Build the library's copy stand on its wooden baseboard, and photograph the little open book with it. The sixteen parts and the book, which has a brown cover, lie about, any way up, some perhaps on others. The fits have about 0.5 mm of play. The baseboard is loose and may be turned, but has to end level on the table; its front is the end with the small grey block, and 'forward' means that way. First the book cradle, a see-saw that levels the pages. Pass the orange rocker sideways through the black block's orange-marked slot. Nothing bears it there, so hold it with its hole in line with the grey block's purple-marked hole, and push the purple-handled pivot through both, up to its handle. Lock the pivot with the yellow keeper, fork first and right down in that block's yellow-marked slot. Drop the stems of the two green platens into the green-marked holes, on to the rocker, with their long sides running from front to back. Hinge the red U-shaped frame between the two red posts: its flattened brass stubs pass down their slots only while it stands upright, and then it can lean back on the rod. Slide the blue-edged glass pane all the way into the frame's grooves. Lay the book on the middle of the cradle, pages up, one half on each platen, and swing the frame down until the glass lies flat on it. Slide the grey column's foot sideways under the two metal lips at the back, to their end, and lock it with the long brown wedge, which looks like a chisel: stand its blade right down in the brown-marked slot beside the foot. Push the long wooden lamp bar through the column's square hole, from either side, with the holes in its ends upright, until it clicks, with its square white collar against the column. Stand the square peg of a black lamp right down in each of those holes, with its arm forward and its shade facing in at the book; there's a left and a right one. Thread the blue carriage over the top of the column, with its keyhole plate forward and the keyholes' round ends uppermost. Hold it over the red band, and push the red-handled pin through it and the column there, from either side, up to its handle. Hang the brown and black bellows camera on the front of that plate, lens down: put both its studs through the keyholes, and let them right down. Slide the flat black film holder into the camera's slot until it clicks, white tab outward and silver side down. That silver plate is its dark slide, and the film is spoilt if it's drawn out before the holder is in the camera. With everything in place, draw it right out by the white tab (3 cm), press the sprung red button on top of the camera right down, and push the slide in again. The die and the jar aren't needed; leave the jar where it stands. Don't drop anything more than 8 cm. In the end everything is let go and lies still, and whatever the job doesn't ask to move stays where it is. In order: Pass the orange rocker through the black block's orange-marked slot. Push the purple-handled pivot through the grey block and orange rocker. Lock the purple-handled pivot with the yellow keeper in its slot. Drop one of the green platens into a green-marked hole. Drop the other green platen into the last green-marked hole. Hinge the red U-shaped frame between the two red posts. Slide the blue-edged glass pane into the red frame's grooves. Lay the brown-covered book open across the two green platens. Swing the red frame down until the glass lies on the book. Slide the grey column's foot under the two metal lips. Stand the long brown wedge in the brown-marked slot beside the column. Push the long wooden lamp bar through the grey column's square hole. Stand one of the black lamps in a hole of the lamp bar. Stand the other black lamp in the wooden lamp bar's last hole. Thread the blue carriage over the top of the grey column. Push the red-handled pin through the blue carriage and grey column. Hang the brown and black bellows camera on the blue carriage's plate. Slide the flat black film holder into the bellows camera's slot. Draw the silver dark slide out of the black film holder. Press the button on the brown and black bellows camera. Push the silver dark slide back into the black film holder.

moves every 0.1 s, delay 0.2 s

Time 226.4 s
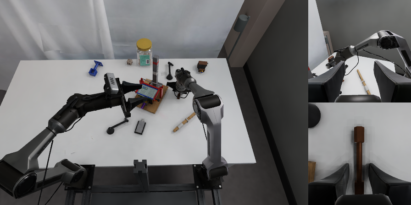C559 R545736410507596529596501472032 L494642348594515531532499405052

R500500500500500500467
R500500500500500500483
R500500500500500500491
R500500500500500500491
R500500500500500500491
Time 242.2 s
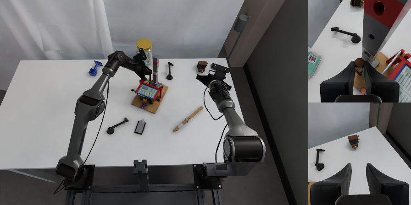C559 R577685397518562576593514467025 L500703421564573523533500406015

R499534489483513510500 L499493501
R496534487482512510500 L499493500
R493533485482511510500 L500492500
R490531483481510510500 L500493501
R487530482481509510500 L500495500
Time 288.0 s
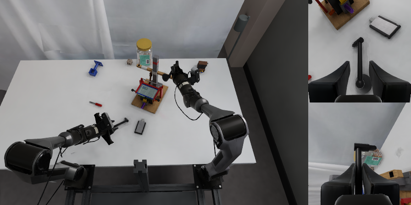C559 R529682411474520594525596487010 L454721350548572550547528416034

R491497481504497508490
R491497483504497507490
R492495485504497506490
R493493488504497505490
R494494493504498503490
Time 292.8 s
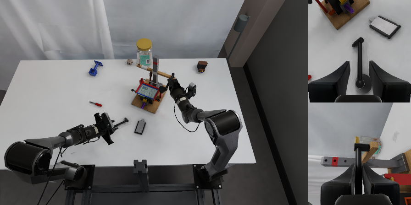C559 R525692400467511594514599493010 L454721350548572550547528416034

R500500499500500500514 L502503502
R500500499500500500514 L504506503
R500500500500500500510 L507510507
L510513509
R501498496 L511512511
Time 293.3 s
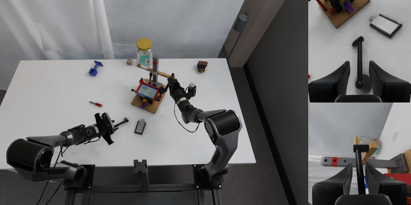C559 R525692400467511594514599493022 L455723350547573550547527416034

R503496491 L511509513
R505495486 L511506514503501500500
R506492484 L510505513503501500500
R505492485 L509503511503501499500
R503493490 L507500508503501499500
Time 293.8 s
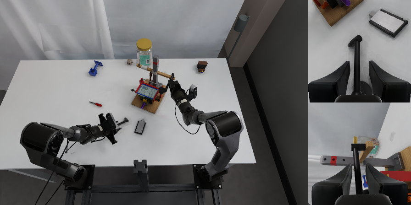C559 R527693397467513594515599492023 L457730353547574549547526416034

R503493492 L506497506
R502493492 L505496505
R502493491 L505496505
R502493491 L505496505
R502493491 L504496505
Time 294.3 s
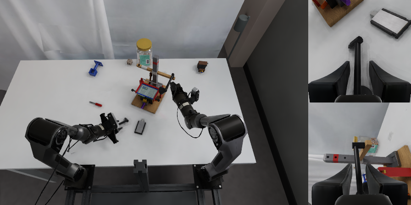C559 R528692393468513594515599492023 L458731354547573550547527416034

R502493492 L503497503
R501494495 L502499502
R500494497
R499494498
R499494499
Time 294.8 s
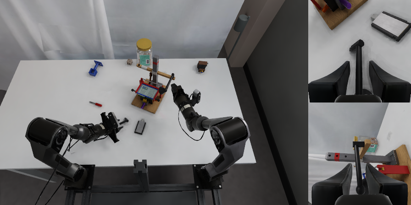C559 R529692390468512594515599492023 L459730355548572550546528416034

R499495499
R499495499
R499496499
R500497499
hold
hold
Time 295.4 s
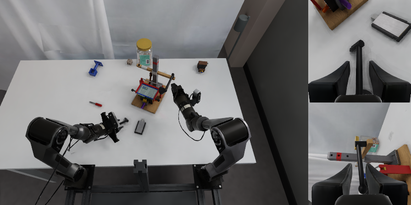C559 R529690390467511594514599493023 L459730355548572550546528416034

hold
L500500500500500500466
L500500500500500500466
L500499500500500500482
L500500500500500500491
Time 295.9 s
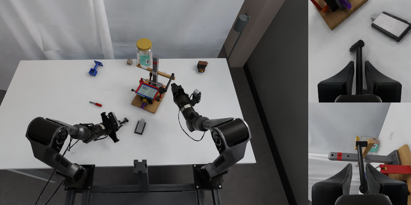C559 R529690390467511594514599493023 L459730355548572550546528416015

L500500500500500500491
L500500500500500500491
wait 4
R499497494501498496500 L500493499
R499493487503497491500 L501486499
R500490477504495485500 L500478499
R500491470505493479500 L500474498499501500491
R500493466506492477500 L496474505499498501491
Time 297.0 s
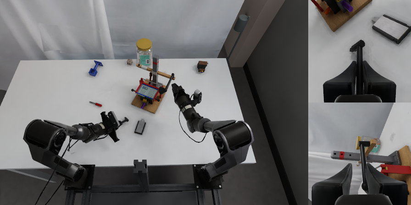C559 R530688388467510594518598496023 L460728355548571551547528416010

R500495465506491476500 L492475512501495502491
R500498470506492478500 L488479525502490503491
R499501474505493480500 L485481535503487503491
R500502478504494482500 L484483539504485503491
R500503480504495483500 L483484539503484502491
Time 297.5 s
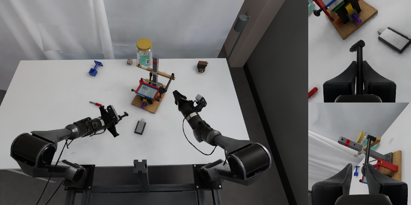C559 R531683374461511591545589508023 L460718360546571553549530418010

R499504482504495483500 L482486539501483502491
R499505483505494483500 L482487539500483501491
R500505484505494482500 L482486539498482500491
R499505484505494481500 L482485539497481499491
R500506486504495483500 L483487533496483499491
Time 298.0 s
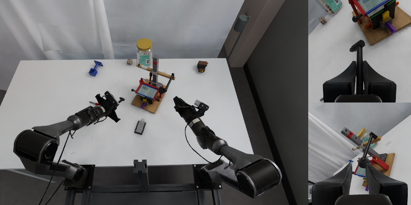C559 R531682366457514589563576518023 L455710377533568565565534431011

R499507487505495482500 L487485533494482496491
R498507486506494480500 L490484534491482494491
R498506490504495484500 L493489523492487495491
R498507491504495483500 L500489519490490492491
R497507491505494480500 L507487519488490489491
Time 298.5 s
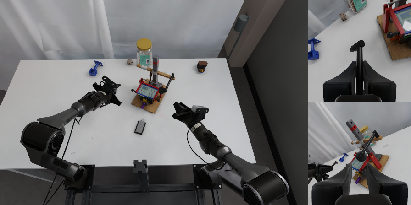C559 R531683361455517588577557529023 L452703392521570568581527448011

R496507491506493477500 L517482521487492485491
R495506493507493477500 L523480519487494481491
R497505496504495484500 L516487510490497487491
R497504497504495485500 L519487508491500487491
R497503496505494484500 L523484509491502485491
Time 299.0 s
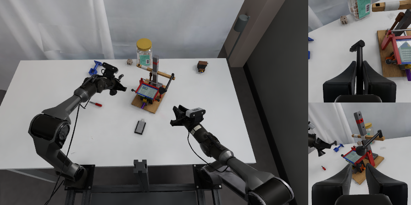C559 R529685357452522585586531540023 L458696401527575561589504455011

R496502497505495486500 L519486507493502487490
R495501496506494484500 L522482507493503486491
R495501495507493482500 L525480508493503484491
R497500497505495486500 L520483506494503487491
R498499500502497493500 L521482508494503484491
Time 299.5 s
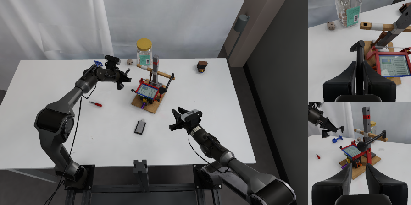C559 R528687355451526583587510548023 L468690406543573553587482454011

R499497502 L523480510494503482491
R498496502 L517485508495502486491
R499496503 L513490512494499486491
R499496503 L509494516492498485491
R499497502 L506496514493497487491
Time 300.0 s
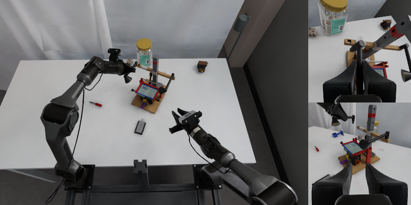C559 R527688354450529582586501552023 L477684411559565547580461455011

L503499512493497488490
L503500511493497490491
L503500510494497490491
L501500508494498491491
L500499505496499493491
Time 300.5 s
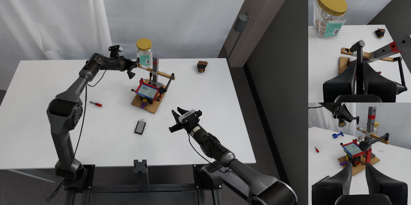C559 R527687354450528582586501552023 L480684418567559546575445462011

L499501502497500496490
L499502499
L499504498
L498505498
L498505498
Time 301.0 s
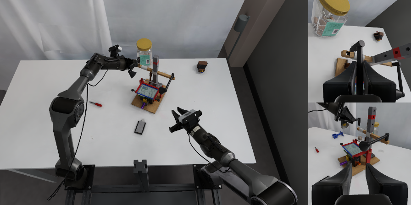C559 R527687354450528582586501552023 L481686420569557545572439466011

L497504498
L497503499
L497502499
L496501499
L496501499
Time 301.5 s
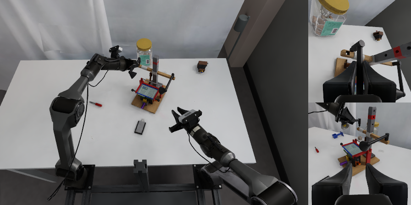C559 R527687354450528582586501552023 L481687420570556544571439465011

L497501499
L499500498
L500499498
L501499498
L501499498
